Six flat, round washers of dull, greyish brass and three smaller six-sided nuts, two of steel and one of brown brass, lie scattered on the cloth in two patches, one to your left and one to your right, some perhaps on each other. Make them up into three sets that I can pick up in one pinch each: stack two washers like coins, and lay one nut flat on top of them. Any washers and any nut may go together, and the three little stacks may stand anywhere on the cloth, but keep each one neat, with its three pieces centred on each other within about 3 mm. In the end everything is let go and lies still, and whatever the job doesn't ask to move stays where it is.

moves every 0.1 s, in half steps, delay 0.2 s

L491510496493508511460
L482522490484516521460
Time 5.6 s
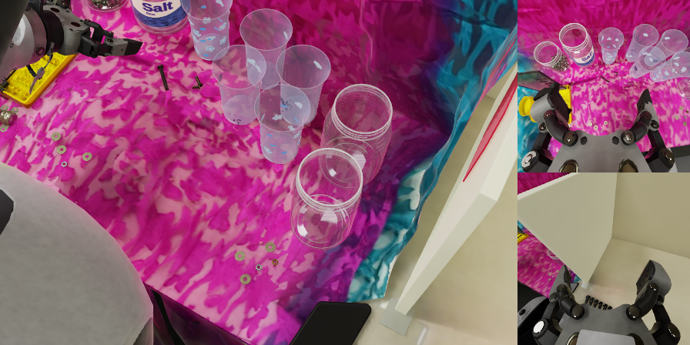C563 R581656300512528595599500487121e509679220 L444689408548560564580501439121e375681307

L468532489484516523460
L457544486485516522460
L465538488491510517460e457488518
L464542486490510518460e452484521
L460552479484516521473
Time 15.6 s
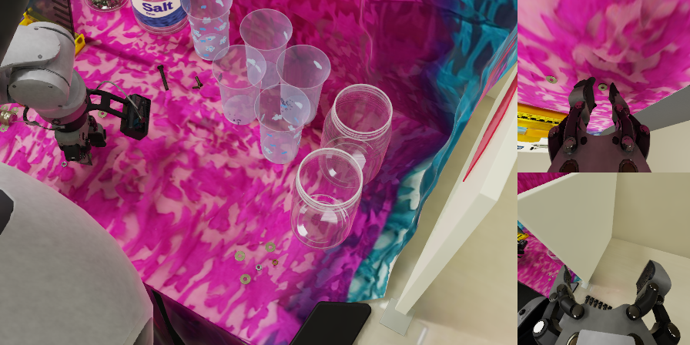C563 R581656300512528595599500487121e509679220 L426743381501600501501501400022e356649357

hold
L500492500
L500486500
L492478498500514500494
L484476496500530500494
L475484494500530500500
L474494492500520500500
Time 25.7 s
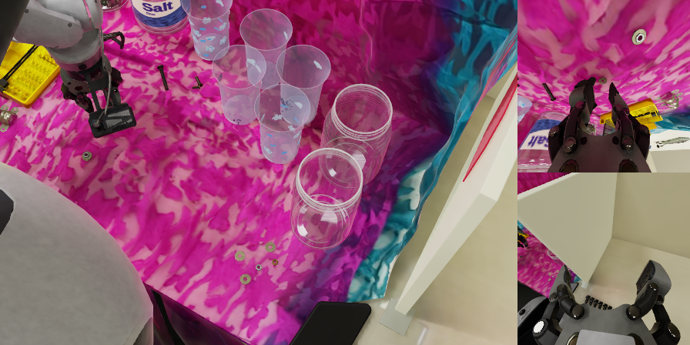C563 R581656300512528595599500487121e509679220 L430739401501600500407501463021e375623376

hold
hold
L500514500
L501526502
L498526497
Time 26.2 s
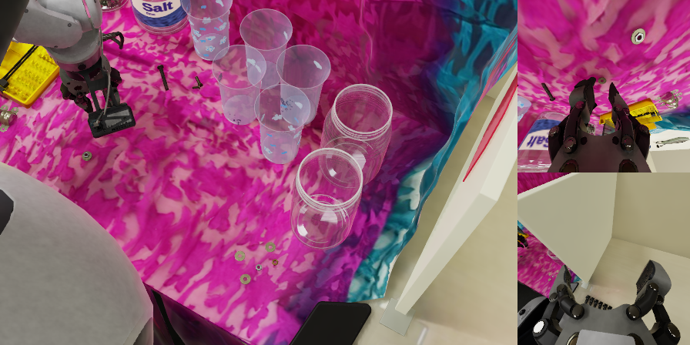C563 R581656300512528595599500487121e509679220 L430740402501600500407501462021e376623376

L498520497e524494505
L499512498e525488506
L497504502
hold
hold
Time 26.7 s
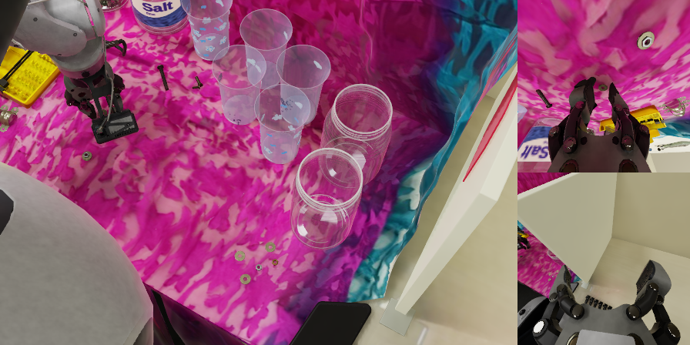C563 R581656300512528595599500487121e509679220 L430744401501600500407501462021e380623377

L498502501500500500486
L498502501500500500486
L497502499499500503492
L499502498498500501494
L499502498500500500494
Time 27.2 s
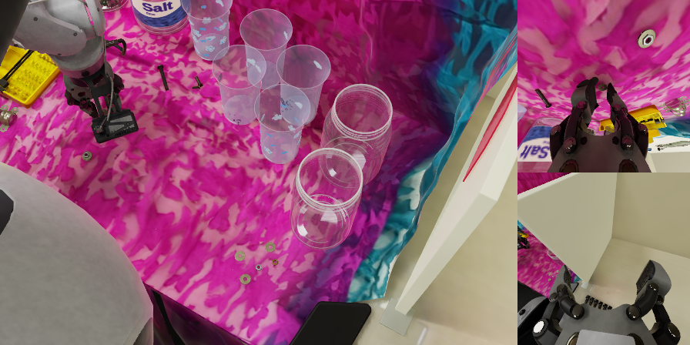C563 R581656300512528595599500487121e509679220 L430744401500600500407500462014e380623377

L499502498500500500494
L499494498
L499488498
L506480494500504500490
L511476491502508499490e511466507
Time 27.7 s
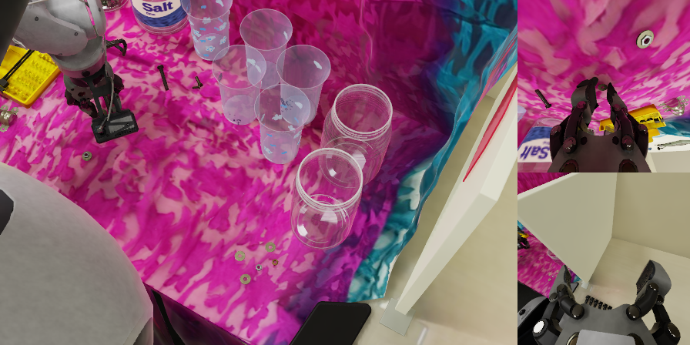C563 R581656300512528595599500487121e509679220 L430743401500600499407500463014e380622377

L526472473502510499490e518464508
L537466460501510502490
L545468455499508498490
L550476455499508498490
L550482450499508498490e539482503
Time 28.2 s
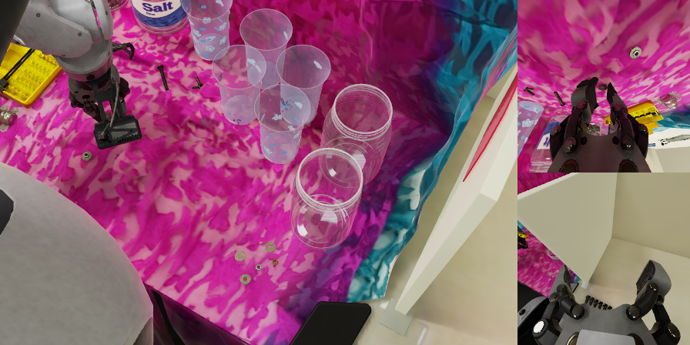C563 R581656300512528595599500487121e509679220 L436736394500600500405500469014e383616378

L545486455499508498490e540478502
L539488459501508502490
L544490453500508500490
L543490454499508498490
L543492454500508500490e546486496
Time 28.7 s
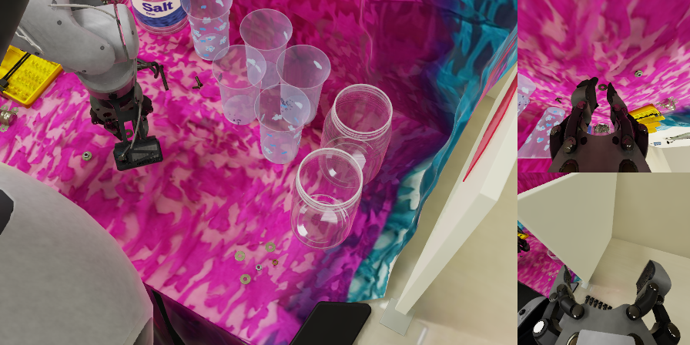C563 R581656300512528595599500487121e509679220 L447733382500600500403500475014e391613378

L547494449500508500490e557486494
L540494458500508500490
L539496459500508500490
L548498451500508500490
L543498451499508498490
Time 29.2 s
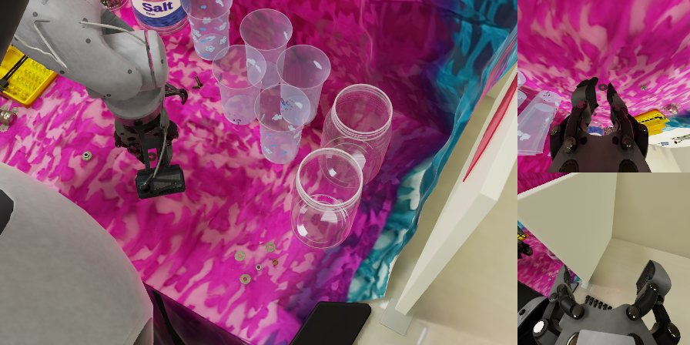C563 R581656300512528595599500487121e509679220 L457732372500600500402500480014e402612377

L541502455499508498490e550494487
L545504450500508500490e559496482
L540502458500508500490
L541504460500506500490
L546506452500506500490
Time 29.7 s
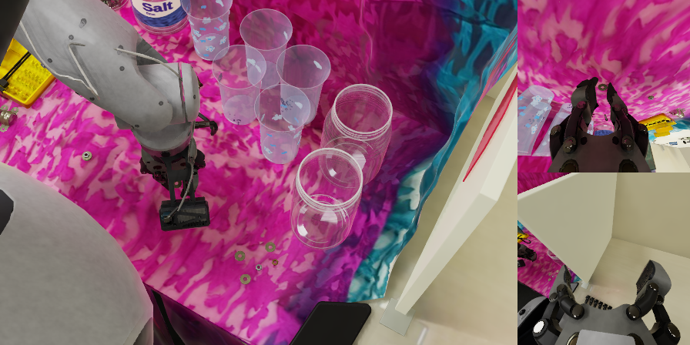C563 R581656300512528595599500487121e509679220 L468732359500600500401500487014e413613373

L543506454499508498490
L541508455499508498490e548506474
L546512452500508500490e555508468
L541508455500508500490
L536510463
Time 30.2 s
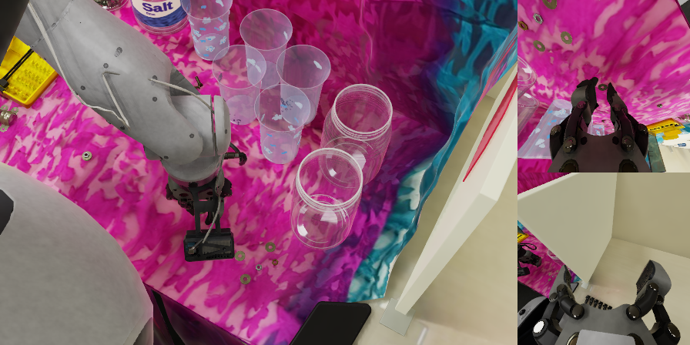C563 R581656300512528595599500487121e509679220 L479734348500600500400500493014e424616368

L533510465500504500490
L529508467
L523506472500504500490e528502477
L520504479e526498480
L516504484500504500490
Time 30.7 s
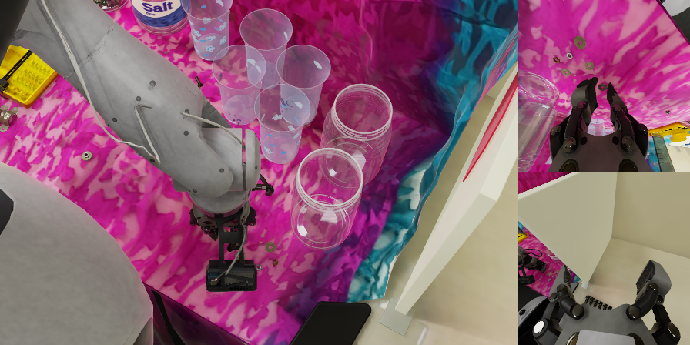C563 R581656300512528595599500487121e509679220 L486737340500600500400500497014e432619362

L513502490500504500490
L510504489
L510504489499504498490
L511504487
L509504488500504500490
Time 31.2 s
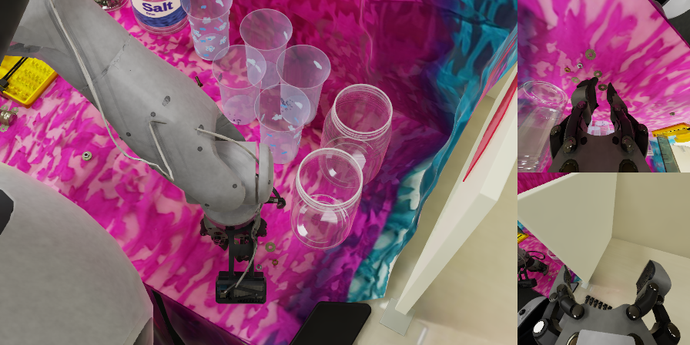C563 R581656300512528595599500487121e509679220 L490737337500600500400500500014e436619359

L507502489
L504500495
hold
hold
hold
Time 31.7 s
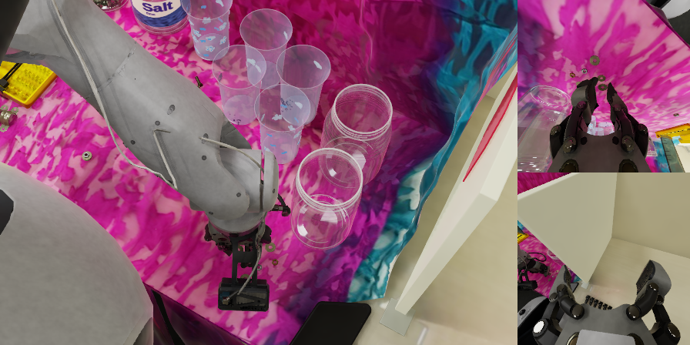C563 R581656300512528595599500487121e509679220 L491738335500600500400500502014e437620358

L501508497
L502514496
L501512497
L502510499
L502512499
L502514499
L500514500
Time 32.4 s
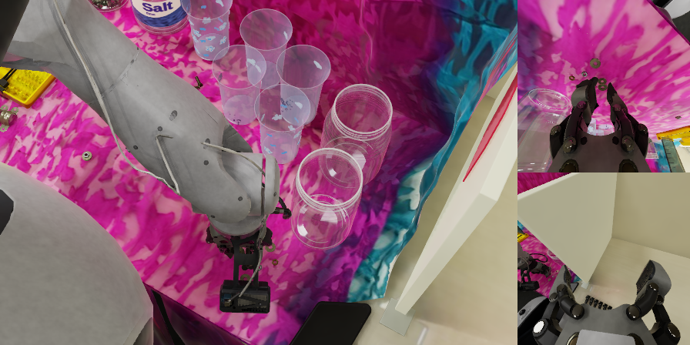C563 R581656300512528595599500487121e509679220 L491741335500600500400500502014e437622357

L500514500
L499508498
hold
hold
hold
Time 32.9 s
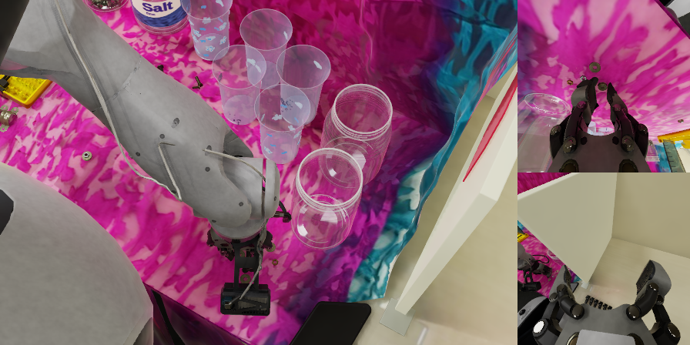C563 R581656300512528595599500487121e509679220 L491743335500600500400500502014e438624356

hold
hold
L500500500498500501514
L500500500498500501508
L501500502500500500505
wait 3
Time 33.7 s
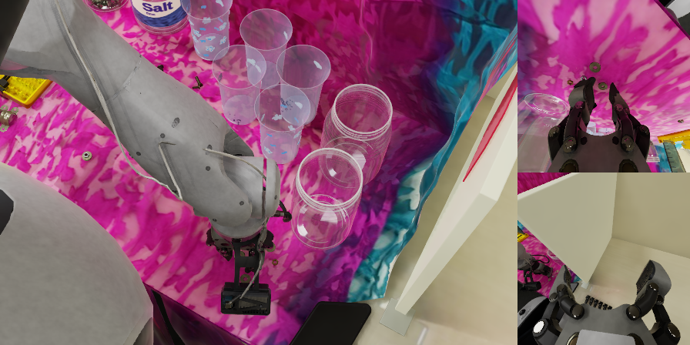C563 R581656300512528595599500487121e509679220 L491743335500600499400500502022e438624356

L500494500
L500486500
L507478496500500500494
L515474494502498499494
L521482488
L522492487
L522498490
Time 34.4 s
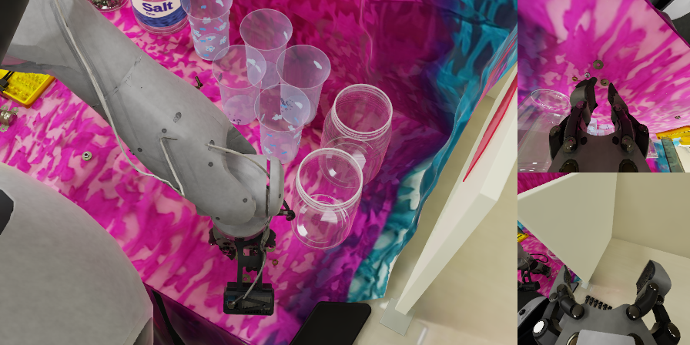C563 R581656300512528595599500487121e509679220 L493739333500600500400500502017e439622355

L517498490
L513498490
L512500493
L512502493
L511502491
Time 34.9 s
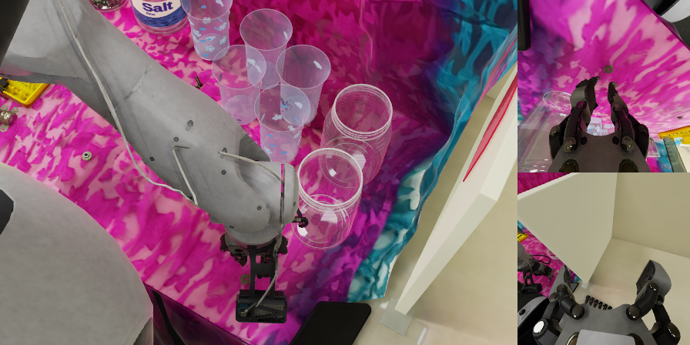C563 R581656300512528595599500487121e509679220 L497739331500600500400500502017e441623353

L509500492
L505500497
hold
hold
hold
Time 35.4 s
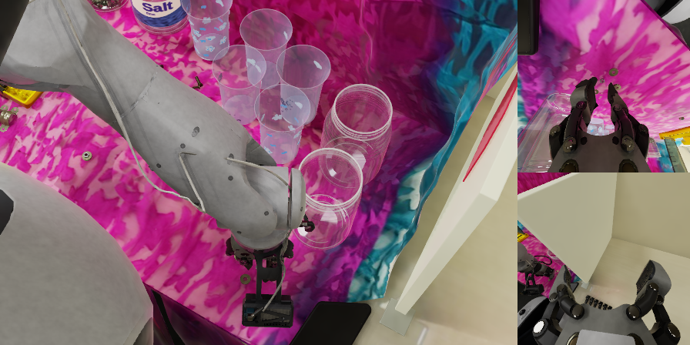C563 R581656300512528595599500487121e509679220 L499739330500600500400500502017e442624351

L502506499
L502514499
L499516498
L497516499
L500510500
L500510500
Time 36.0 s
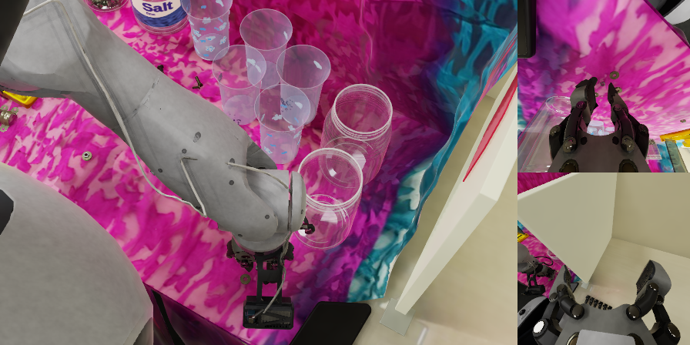C563 R581656300512528595599500487121e509679220 L499742330500600500400500502017e442626350

L500510500
L500510500
L500506500e494514501
Le493512504
hold
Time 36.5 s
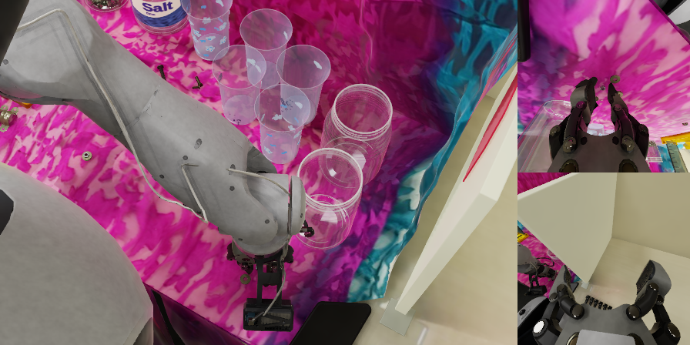C563 R581656300512528595599500487121e509679220 L499744330500600500400500502016e442628350

hold
hold
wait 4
L498502501498500501484
L498502501498500501484
L498502501500500500493
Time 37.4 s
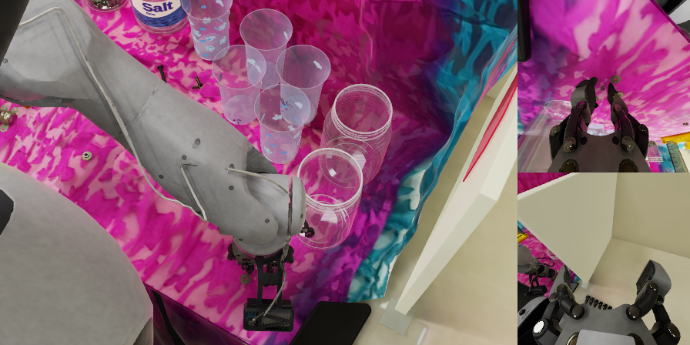C563 R581656300512528595599500487121e509679220 L499744330500600500400500502008e442629350

L499502503500500500493
L499502503500500500493
L499494503
L499488503
L494480506
L489476509
L477470520
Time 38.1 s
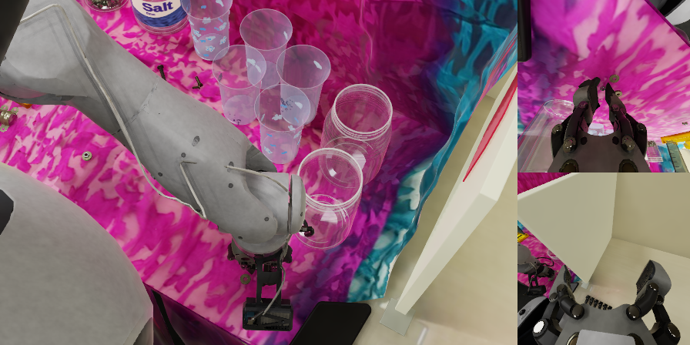C563 R581656300512528595599500487121e509679220 L498742330500600499400500502008e441627352

L469466525
L475480521
L486494513
L489500509
L491500508
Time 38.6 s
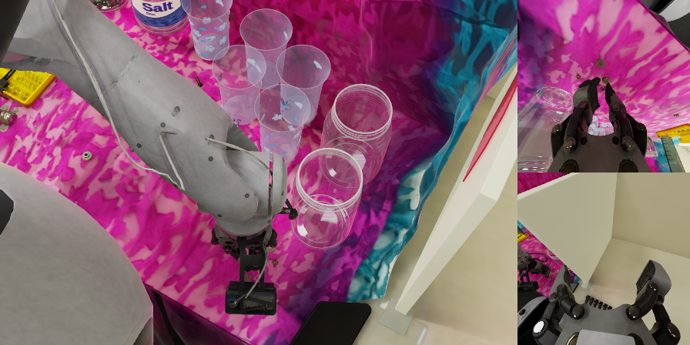C563 R581656300512528595599500487121e509679220 L493737334500600499400500502008e437622357

L496500505
hold
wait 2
L501506502
L500512500
L499512498
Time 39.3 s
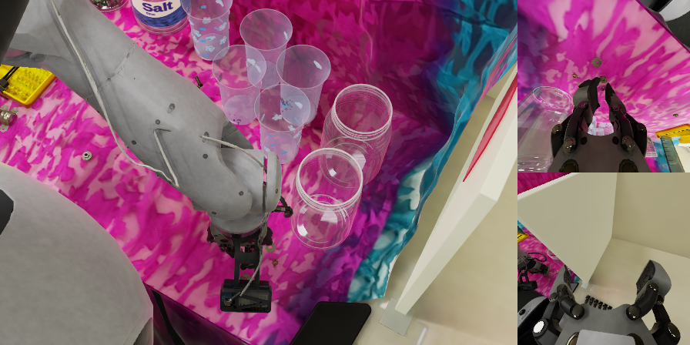C563 R581656300512528595599500487121e509679220 L492738335500600499400500502008e436622358

L498512497
L499514498
L501514497
L501512497
L501512497
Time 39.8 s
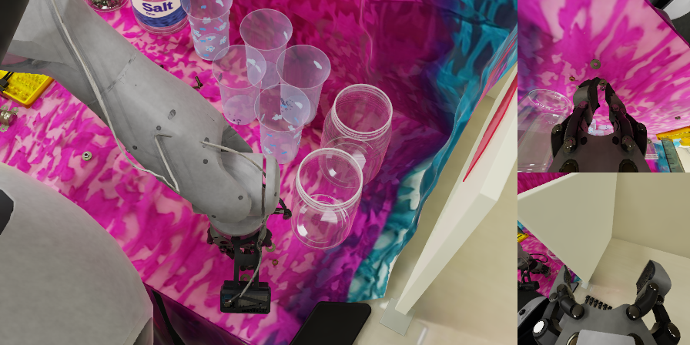C563 R581656300512528595599500487121e509679220 L491741335500600499400500502008e436624357

L499508498
L501504497
hold
hold
hold
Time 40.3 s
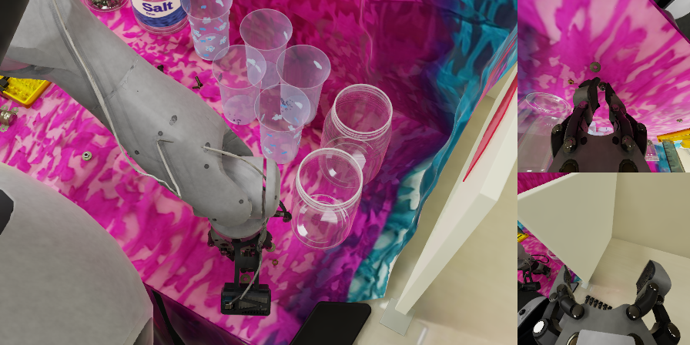C563 R581656300512528595599500487121e509679220 L491742335500600500400500502008e437625357

hold
L499500498500500500514
L500500500500500500507
hold
hold
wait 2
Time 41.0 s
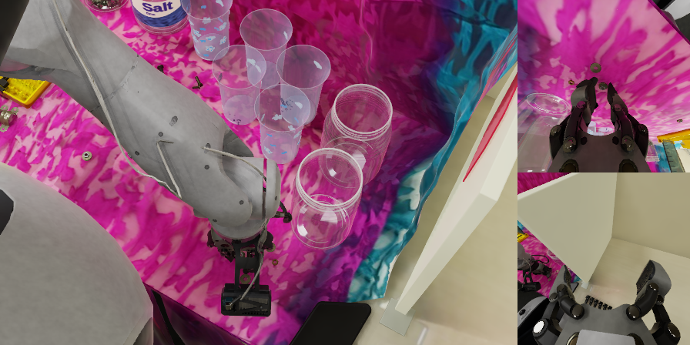C563 R581656300512528595599500487121e509679220 L492742334500600499400500502015e437625357

L500492500
L500486500
L504480502500516500507
L507478505500532500507
L514484508502538499505
L518492508502538499500
L522496510502538499500
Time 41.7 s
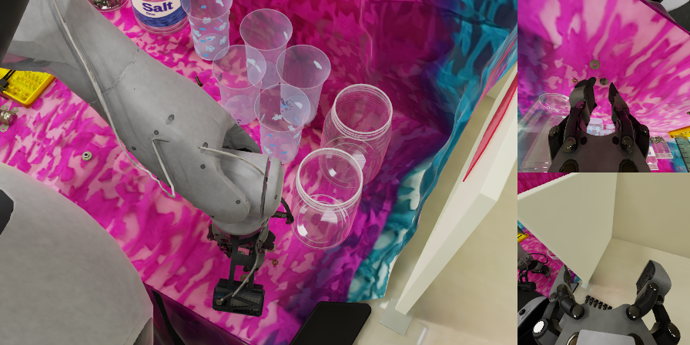C563 R581656300512528595599500487121e509679220 L493739334500600499402500521021e438622356

L521496513502538499500
L521496513502538499500
L521498513502538499500
L521498513503538501500
L519500512503534501500
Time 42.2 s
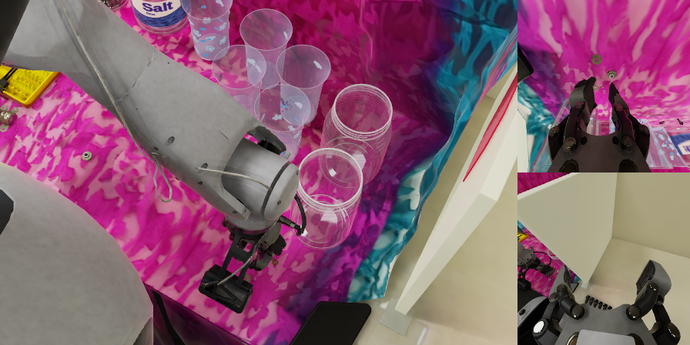C563 R581656300512528595599500487121e509679220 L498738336500600498416501554021e443618352

L512500509502520499500
L510500508502518499500e495512503
L513500506500522500500e495516503
L515502503497522499500
L511502503500514500500
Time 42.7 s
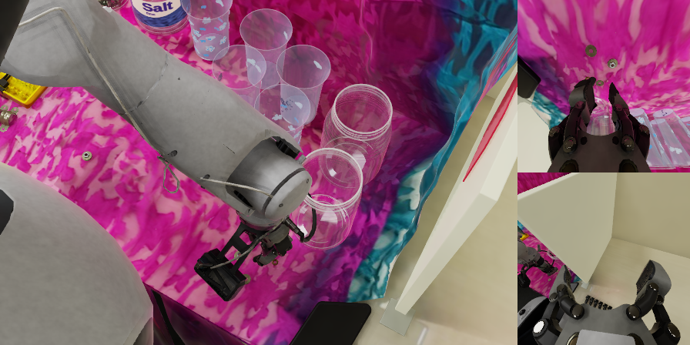C563 R581656300512528595599500487121e509679220 L501738338500600500431500573021e446618348

L506502503503520501500
L508502502500534500500e497512502
L506500506500522500500e493512509
hold
hold
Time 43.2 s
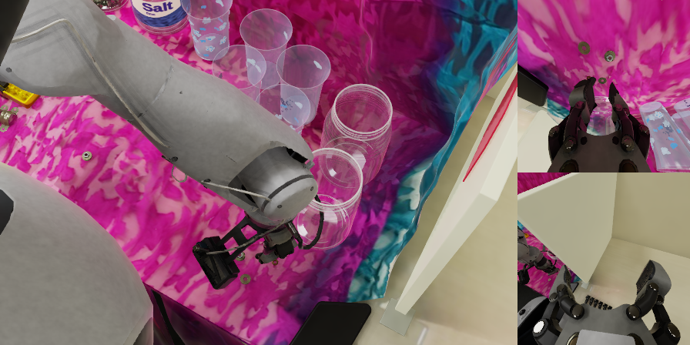C563 R581656300512528595599500487121e509679220 L503739339499600500448500585021e446620347

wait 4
L499512498
L499526498
L497526499
L500518500e489530504
L501510502e486528508
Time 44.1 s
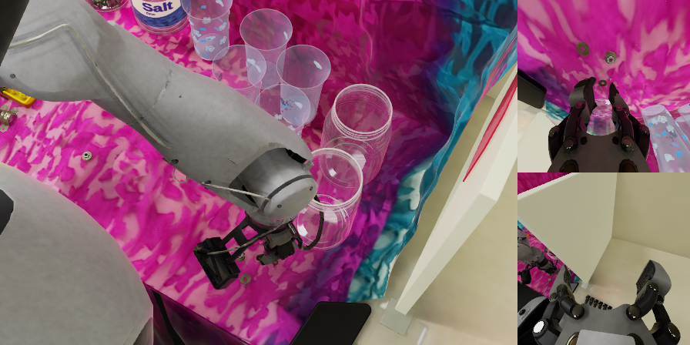C563 R581656300512528595599500487121e509679220 L503742338500600499447501585021e445623347

L500508496
L501504497
hold
L499502498502500499486
L499502498502500499486
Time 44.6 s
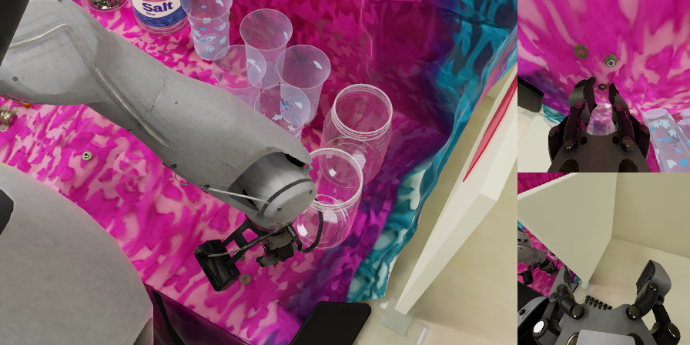C563 R581656300512528595599500487121e509679220 L503744338499600499447501585021e444627348

L497502499500500500492
L497500499500502500494
L497500499500500500494
L498500501501500502494
L500494500
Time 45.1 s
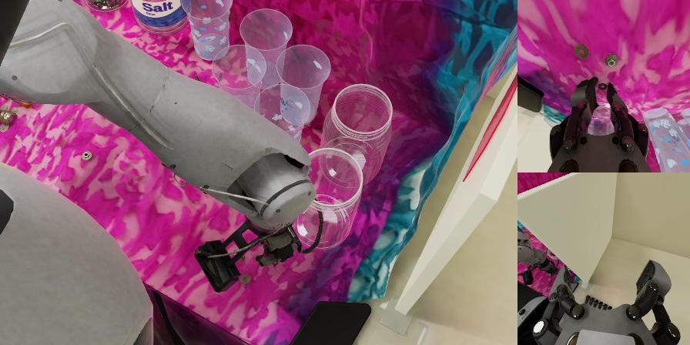C563 R581656300512528595599500487121e509679220 L503744338500600499447501585014e444627348

L500486500
L496478493500486500490e483498522
L493474488499472498490e476504530
L484472465496468498490
L474468452497468499490
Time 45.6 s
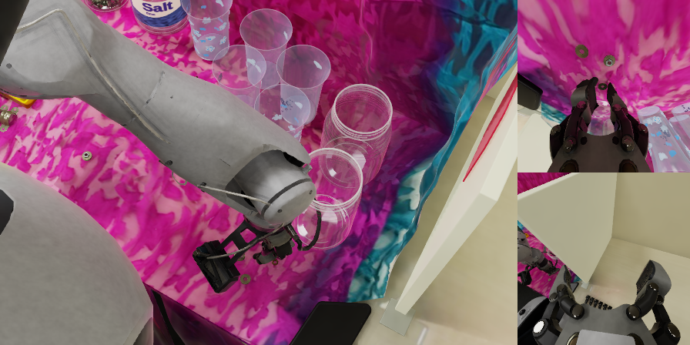C563 R581656300512528595599500487121e509679220 L501740338499600501439499579014e442627351

L478480455497474499490
L484494465496480498490
L487502473497484499490
L490502478497488499490e503496501
L494500482499492498490e508484498
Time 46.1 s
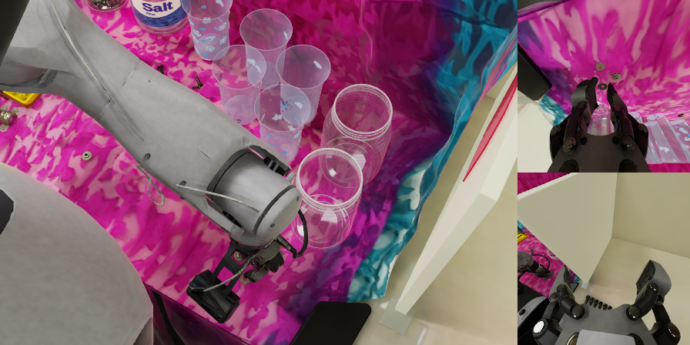C563 R581656300512528595599500487121e509679220 L496737330500600500422500563014e436629356

L494498494503490501490
L493500492501486502490
L494502485499484498490
L493502488500484500490
L493500492500490500490e510484497
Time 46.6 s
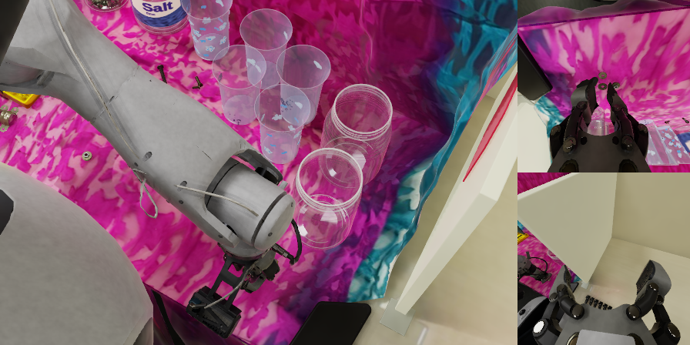C563 R581656300512528595599500487121e509679220 L494737326500600500415500553014e436629356

hold
L501498506
L504498502
hold
hold
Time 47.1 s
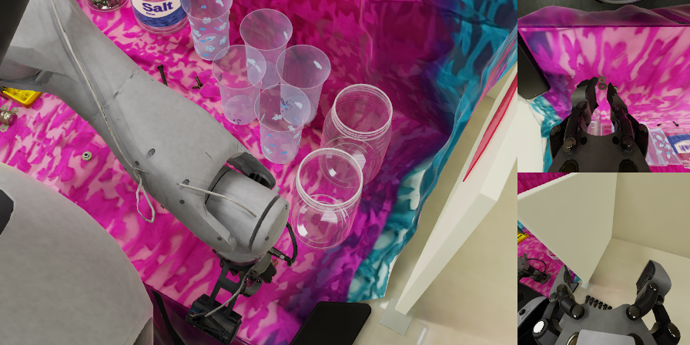C563 R581656300512528595599500487121e509679220 L493738325500600500413500549014e436628356

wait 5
L500506500500490500490
L498512501500478500490
L496514498498472501490
L498514497498472501490e508500493
L498514497498474501490e516488491
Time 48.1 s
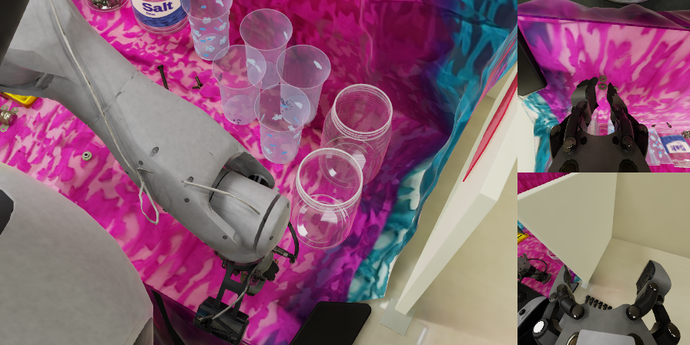C563 R581656300512528595599500487121e509679220 L494739326500600501407500538014e436630356

L497512506503476501490
L498514504500486500490
L498514497
L500508500e514488492
L497504499e514484492
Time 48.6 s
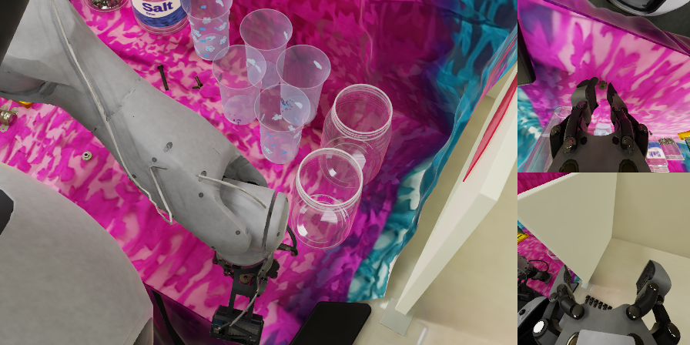C563 R581656300512528595599500487121e509679220 L494742326501600500402501522014e437631355

L498500504
hold
hold
hold
hold
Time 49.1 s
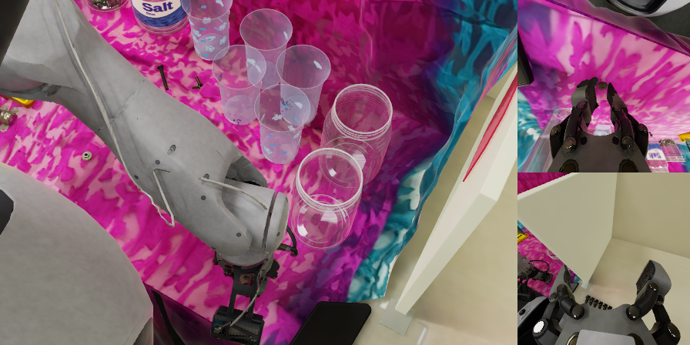C563 R581656300512528595599500487121e509679220 L494743326500600499402501522015e438629354

hold
hold
L500500500500500500514
L500500500500500500508
L500500500500500500505
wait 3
L500494500
L500486500
L509480507500498500494
